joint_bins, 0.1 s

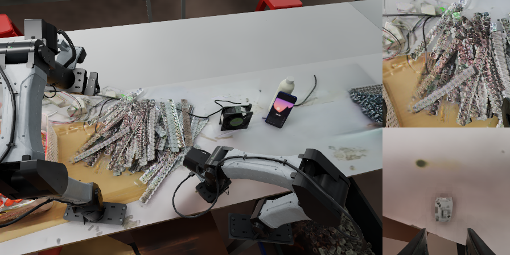R joints 62 78 41 -54 0 16, 89 -109 45, -1 -2 -100, 72 -70 0, 34. L joints 12 77 99 -83 6 11, 280 321 323, 49 0 -87, 0 -100 0, 98. Camera -192 -39 842, 57 3 -82, 8 -100 3

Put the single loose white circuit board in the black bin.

128 130 125 133 128 131 86 128 128 128 128 128 128 255
